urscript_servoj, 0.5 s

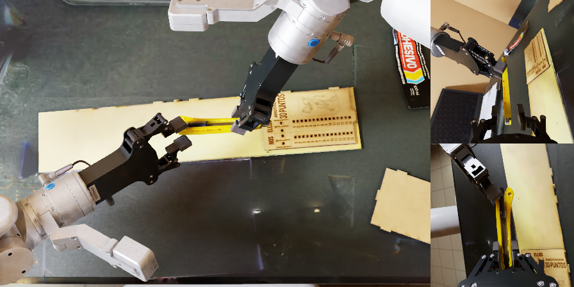R joints 86 28 -103 -77 52 46 65, 376 -22 119, -37 38 -85, 91 -6 -42, 17. L joints -16 60 67 -106 26 -15 18, 356 62 103, 56 -82 -15, -43 -13 -90, 28. Camera 140 9 871, 26 0 -97, 0 -100 0
servoj([1.4974, 0.4845, -1.7998, -1.3386, 0.9061, 0.8083, 1.1412]) # right
rq_move(192) # right
servoj([-0.2849, 1.0541, 1.1637, -1.8415, 0.4615, -0.2634, 0.3200]) # left
rq_move(153) # left

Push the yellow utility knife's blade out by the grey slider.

rq_move(255) # right
servoj([-0.3073, 0.9658, 1.1719, -1.8251, 0.4756, -0.1954, 0.2731]) # left
rq_move(189) # left
